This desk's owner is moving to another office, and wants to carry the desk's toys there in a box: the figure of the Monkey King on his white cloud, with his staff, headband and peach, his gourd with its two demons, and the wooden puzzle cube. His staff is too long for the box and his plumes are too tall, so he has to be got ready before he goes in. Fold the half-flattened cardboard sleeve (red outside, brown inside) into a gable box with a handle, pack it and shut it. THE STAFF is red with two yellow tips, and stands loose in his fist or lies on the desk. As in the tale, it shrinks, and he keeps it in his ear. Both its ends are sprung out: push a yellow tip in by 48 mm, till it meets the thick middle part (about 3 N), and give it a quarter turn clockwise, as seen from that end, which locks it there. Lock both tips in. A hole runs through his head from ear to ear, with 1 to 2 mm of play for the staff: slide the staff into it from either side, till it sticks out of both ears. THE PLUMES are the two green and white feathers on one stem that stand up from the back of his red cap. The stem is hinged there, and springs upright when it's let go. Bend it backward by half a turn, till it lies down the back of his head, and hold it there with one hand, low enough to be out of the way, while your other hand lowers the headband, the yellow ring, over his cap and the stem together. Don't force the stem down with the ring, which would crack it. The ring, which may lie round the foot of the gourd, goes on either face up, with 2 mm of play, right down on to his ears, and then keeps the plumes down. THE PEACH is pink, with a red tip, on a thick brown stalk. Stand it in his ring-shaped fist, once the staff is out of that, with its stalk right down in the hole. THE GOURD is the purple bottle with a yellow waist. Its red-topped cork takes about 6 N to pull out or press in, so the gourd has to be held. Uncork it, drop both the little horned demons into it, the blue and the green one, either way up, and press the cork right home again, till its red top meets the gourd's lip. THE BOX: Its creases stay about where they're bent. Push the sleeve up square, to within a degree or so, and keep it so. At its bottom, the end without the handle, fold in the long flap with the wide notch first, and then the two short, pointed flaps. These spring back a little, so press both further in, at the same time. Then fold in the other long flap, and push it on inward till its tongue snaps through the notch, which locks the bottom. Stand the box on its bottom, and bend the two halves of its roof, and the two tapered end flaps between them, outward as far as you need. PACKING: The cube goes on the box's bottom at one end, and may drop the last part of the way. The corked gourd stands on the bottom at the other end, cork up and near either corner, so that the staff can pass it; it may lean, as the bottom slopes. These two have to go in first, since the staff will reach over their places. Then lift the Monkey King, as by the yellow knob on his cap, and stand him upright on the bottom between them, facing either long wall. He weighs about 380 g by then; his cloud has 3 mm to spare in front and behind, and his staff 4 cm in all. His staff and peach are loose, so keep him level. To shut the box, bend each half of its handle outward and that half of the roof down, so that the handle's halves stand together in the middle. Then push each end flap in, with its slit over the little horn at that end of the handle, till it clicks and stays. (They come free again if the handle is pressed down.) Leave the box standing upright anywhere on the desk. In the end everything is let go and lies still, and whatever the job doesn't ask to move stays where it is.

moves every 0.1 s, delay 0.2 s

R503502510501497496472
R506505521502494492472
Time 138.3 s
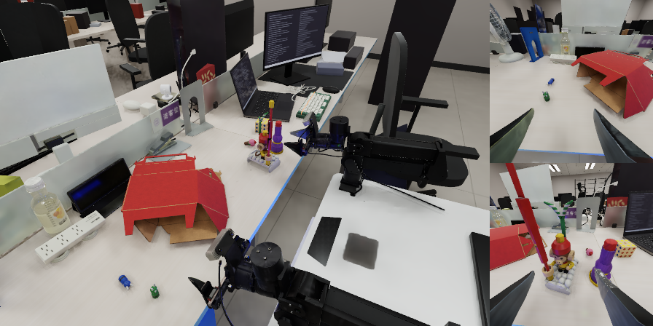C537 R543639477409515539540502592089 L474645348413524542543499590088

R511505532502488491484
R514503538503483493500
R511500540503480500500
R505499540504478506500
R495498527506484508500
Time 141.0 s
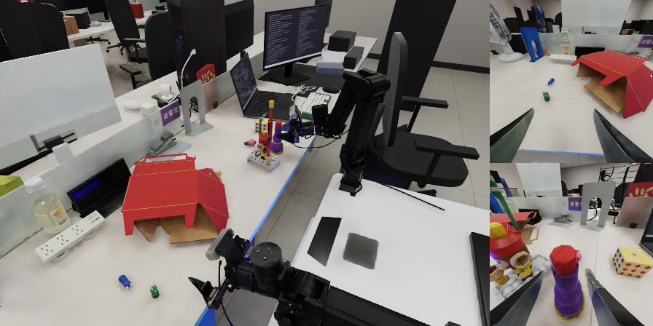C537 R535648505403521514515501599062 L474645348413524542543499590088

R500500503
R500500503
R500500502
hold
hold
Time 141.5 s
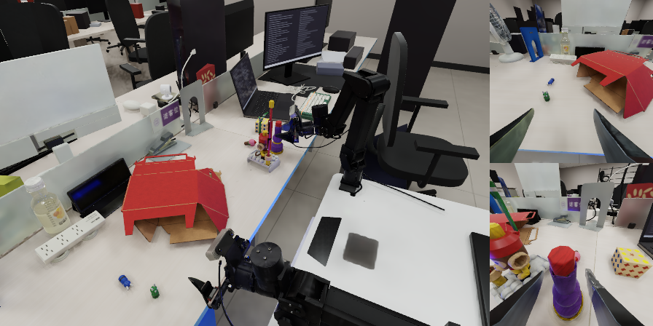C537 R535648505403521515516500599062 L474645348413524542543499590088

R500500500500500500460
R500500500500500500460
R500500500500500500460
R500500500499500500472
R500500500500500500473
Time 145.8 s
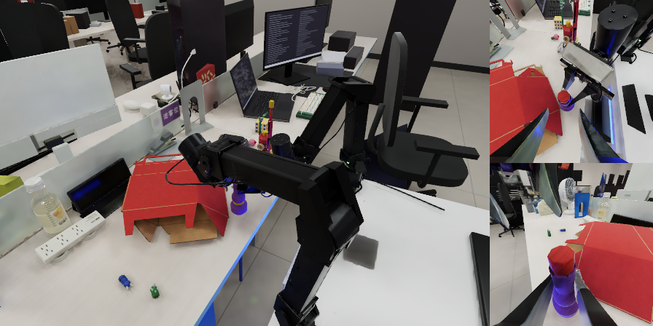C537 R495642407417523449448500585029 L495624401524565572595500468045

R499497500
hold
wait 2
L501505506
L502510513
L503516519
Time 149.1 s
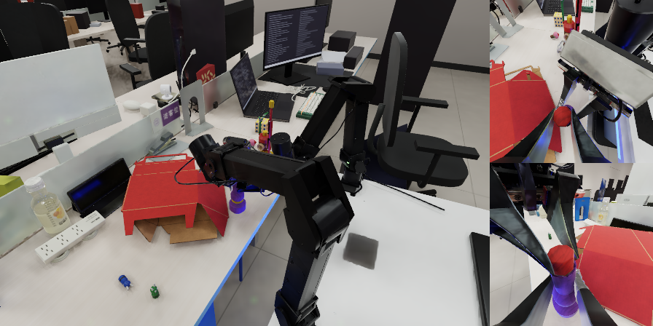C537 R494640407417520448447500585029 L496631410524565572595499469024

R501507501501501497490 L502481501
R501510502501501496490 L502479502503501500490
R502512503502501496490 L502477503504502500490
R502513503502501496490 L502475504505502500490
R500502501 L501480502
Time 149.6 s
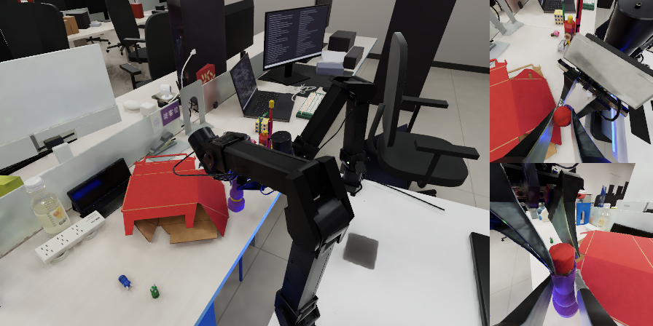C537 R494638406417518448447499585029 L496626409523567570595499470024

R497486497498499505490 L502490499
R497486497498499505490 L502493499
R498489497498499504490 L502496499
R500493498 L502498500
R500496498
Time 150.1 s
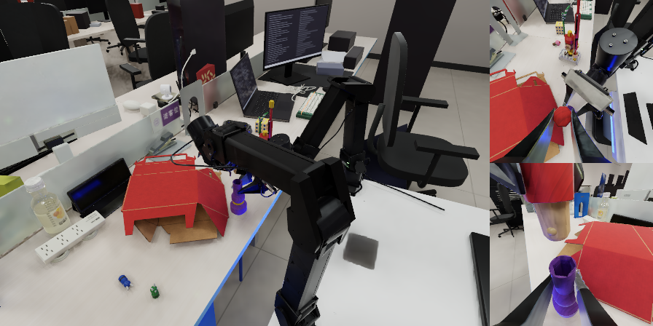C537 R494642407417523449448500585029 L497619410523565572595501469024

hold
hold
hold
hold
L496496492500493499490
L490494484500486499490
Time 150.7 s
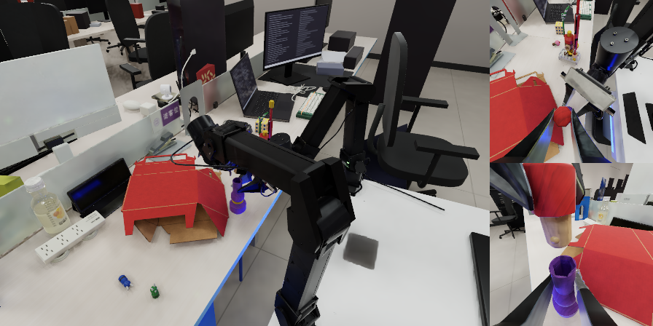C537 R494640407417521449448500585029 L497619410524565572595500469024

L477507469500472500490
L466523459500462500490
L459536454500460500490
L457540455501462501490
L458546456500464501490
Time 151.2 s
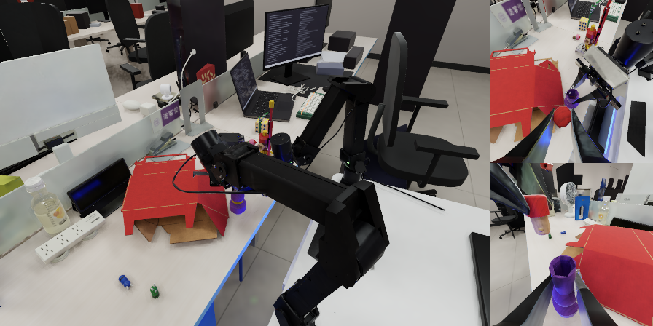C537 R494640407417520449447500585029 L490623397498565576600499503024

L460547457500464501490
L461550459501463502490
L463552460501461502490
L470548470502466502490
L477543480502472503490
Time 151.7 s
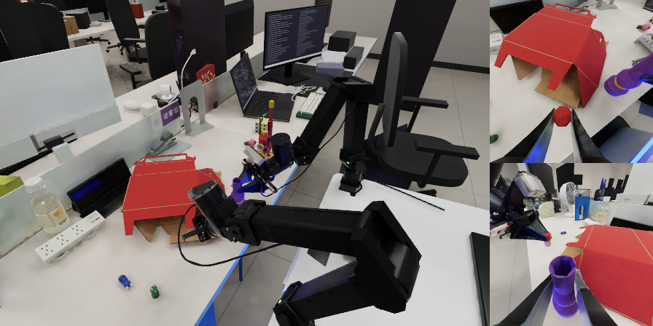C537 R494640407417520449447500585029 L474648376459566562583499556024

L485529490502483503490
L490517496501492503490
L493507499501497503490
L496505498500498502490
L497502498
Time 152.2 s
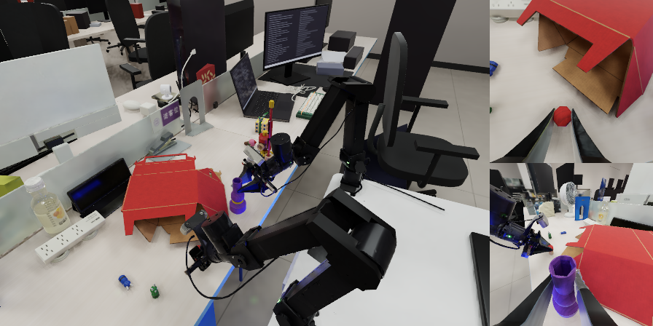C537 R494640407417520449447500585029 L468664370443565549564498577024

L497501497
L497501497
L498501497
L498501497
L498501497
L498501499
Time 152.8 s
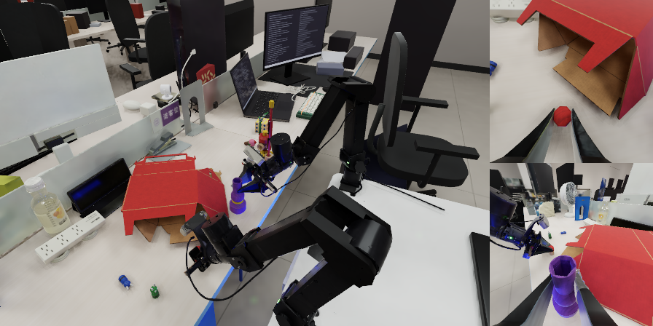C537 R494640407417520449447500585029 L468665370442565549563498577024

hold
hold
hold
hold
L500500500500500500521
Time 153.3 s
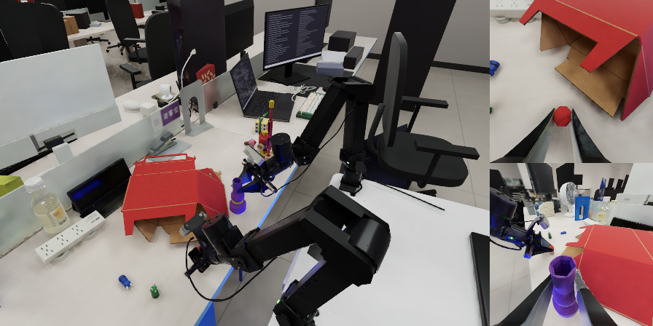C537 R494640407417520449447500585029 L467665370441565548563499578024

L500500500500500500521
L500500500500500500518
hold
hold
hold
hold
